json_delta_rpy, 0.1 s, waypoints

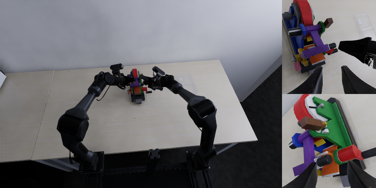R 444 -22 162, 47 46 -75, -18 -78 -59, 39. L 401 84 247, 47 -50 -73, -23 -87 45, 26. Camera -173 20 1005, 54 0 -84, -2 -100 -1

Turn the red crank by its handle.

{"right": {"position": {"x": -0.1, "y": -25.7, "z": -15.8}, "rotation": {"roll": 4.5, "pitch": 24.1, "yaw": -22.7}, "grip": 0.40}, "left": {"position": {"x": -0.3, "y": 0.2, "z": 0.7}, "rotation": {"roll": 0.4, "pitch": -0.3, "yaw": 0.1}, "grip": 0.25}}
